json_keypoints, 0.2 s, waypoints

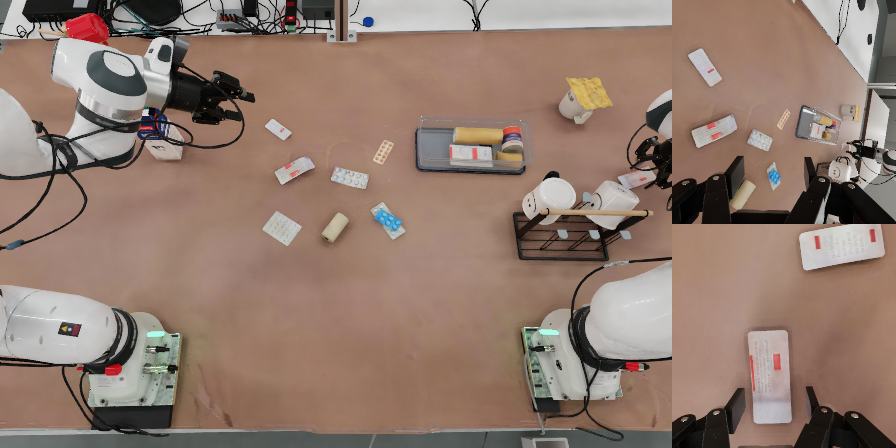R 431 -813 36, -2 0 -100, -94 -33 2, 62. L 485 236 289, 20 -74 -64, 18 -61 77, 62. Camera -85 18 1038, 36 1 -93, 0 -100 -2
{"right": {"points": [433.3, -812.8, 155.8, 469.8, -799.7, 35.1, 392.5, -826.7, 36.5]}, "left": {"points": [460.2, 324.4, 366.2, 492.0, 210.2, 321.0, 477.2, 260.9, 257.7]}}

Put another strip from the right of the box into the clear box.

{"right": {"points": [440.9, -821.8, 135.1, 479.0, -807.6, 15.0, 401.8, -835.2, 15.2]}, "left": {"points": [460.2, 324.6, 366.2, 491.9, 210.4, 320.9, 477.2, 260.9, 257.8]}}
